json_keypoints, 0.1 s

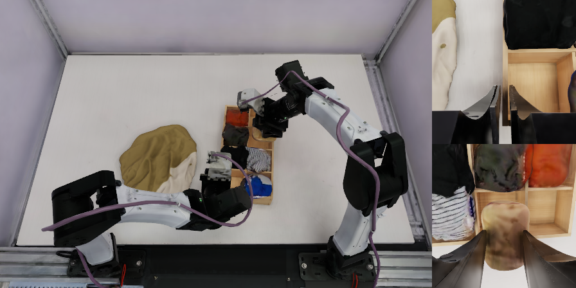R 362 -120 113, 15 53 -83, 99 -9 12, 36. L 218 13 62, 89 -8 -45, -9 -100 1, 6. Camera -171 13 947, 50 1 -87, 2 -100 0
{"right": {"points": [344.4, -184.3, 213.1, 334.8, -117.6, 110.0, 389.8, -122.8, 116.5]}, "left": {"points": [111.7, 22.4, 116.5, 217.0, -0.1, 62.0, 219.3, 26.0, 61.8]}}

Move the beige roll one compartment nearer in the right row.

{"right": {"points": [345.1, -184.4, 209.8, 353.1, -119.1, 109.0, 372.9, -121.0, 111.3]}, "left": {"points": [111.9, 22.4, 116.4, 217.5, 3.0, 62.0, 219.2, 22.9, 61.8]}}
